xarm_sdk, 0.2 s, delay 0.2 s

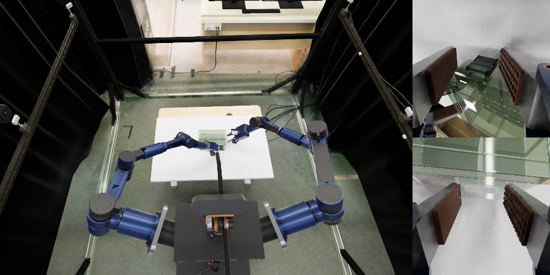R 600 -141 33, 15 54 -83, 99 -1 17, 39. L 516 -75 31, 24 -58 -78, 20 82 -54, 40. Camera -144 39 1370, 49 -1 -87, -3 -100 0
right.set_servo_cartesian([599.6, -140.5, 33.2, 168.5, -32.4, 95.7])
right.set_gripper_position(444)
left.set_servo_cartesian([515.6, -75.3, 30.8, -145.1, 18.3, 178.5])
left.set_gripper_position(451)

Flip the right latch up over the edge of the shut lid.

right.set_servo_cartesian([597.8, -137.3, 33.2, 168.6, -32.6, 95.8])
right.set_gripper_position(0)
left.set_servo_cartesian([516.1, -79.5, 30.5, -145.1, 18.4, 178.5])
left.set_gripper_position(448)
